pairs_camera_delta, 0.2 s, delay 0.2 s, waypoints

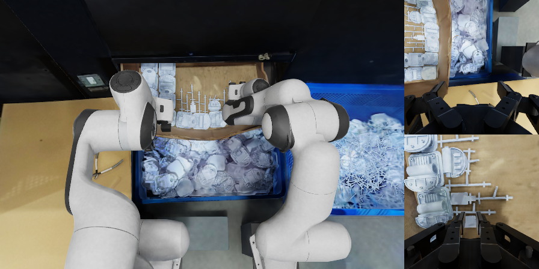R 174 -179 1360, -13 -3 99, 2 -100 -2, 20. L -163 -2 926, 2 35 93, 1 93 -36, 85. Camera 1622, -1 -35 -94

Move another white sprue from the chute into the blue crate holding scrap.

R: position x=+0 y=-2 z=+3 rotation rx=+0.3 ry=-0.2 rz=-0.5 grip=+1
